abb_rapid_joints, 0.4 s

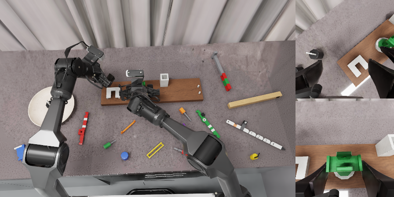R joints 50 123 -110 -37 56 62, 446 31 72, 67 -1 -74, 0 -100 2, 60. L joints -7 108 -108 -12 64 34, 475 181 143, 46 -24 -86, -62 -78 -11, 90. Camera 2 9 852, 45 -1 -89, -3 -100 0
T_ROB_R: MoveAbsJ [49.9,122.7,-110.2,-37.4,56.2,61.7], vmax, fine, tool0;
T_ROB_R: g_MoveTo 60.3;
T_ROB_L: MoveAbsJ [-6.6,108.2,-108.3,-12.1,64.4,34.1], vmax, fine, tool0;
T_ROB_L: g_MoveTo 89.8;

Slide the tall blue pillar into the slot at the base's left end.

T_ROB_R: MoveAbsJ [49.7,121.0,-111.2,-38.9,55.6,61.4], vmax, fine, tool0;
T_ROB_R: g_MoveTo 60.8;
T_ROB_L: MoveAbsJ [-6.4,108.4,-108.4,-12.1,64.5,34.1], vmax, fine, tool0;
T_ROB_L: g_MoveTo 90.2;
